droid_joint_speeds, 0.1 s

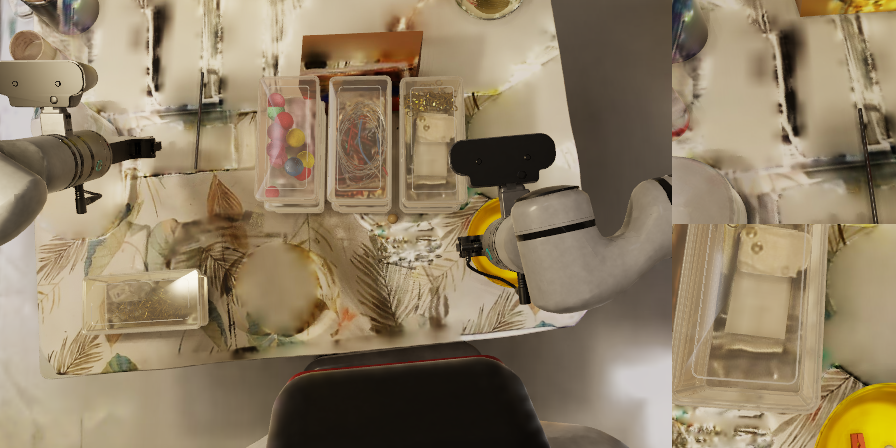R joints 58 82 -144 -122 -118 -87 276, 232 -148 87, 12 -1 -99, -2 -100 1, 25. L joints -34 -68 121 92 117 65 148, 419 295 103, 37 -6 -93, -15 -99 0, 19. Camera 147 -17 866, 17 7 -98, -10 -99 -9

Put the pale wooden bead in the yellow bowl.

[0.53, 0.91, -0.06, 0.58, -0.32, -0.30, 0.63, 0.52, 0.00, 0.00, 0.00, 0.00, 0.00, 0.00, 0.00, 0.69]
